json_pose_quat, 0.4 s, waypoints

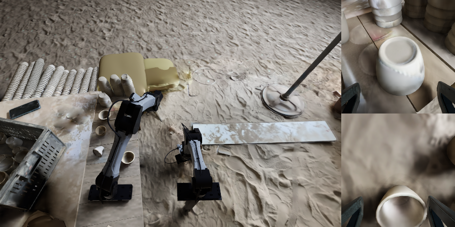R 342 -186 39, 23 9 -97, 32 -95 -1, 80. L 497 162 507, 31 80 -51, 92 -39 -4, 94. Camera -187 -48 1427, 57 -3 -82, -2 -100 2
{"right": {"position": [0.342, -0.186, 0.039], "rotation": [0.024, -0.979, -0.159, -0.124], "gripper": 0.080}, "left": {"position": [0.497, 0.162, 0.507], "rotation": [0.290, -0.728, -0.473, -0.404], "gripper": 0.094}}

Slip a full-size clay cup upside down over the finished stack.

{"right": {"position": [0.341, -0.185, 0.155], "rotation": [0.040, -0.971, -0.182, -0.152]}, "left": {"position": [0.512, 0.191, 0.505], "rotation": [0.279, -0.725, -0.480, -0.409], "gripper": 0.089}}
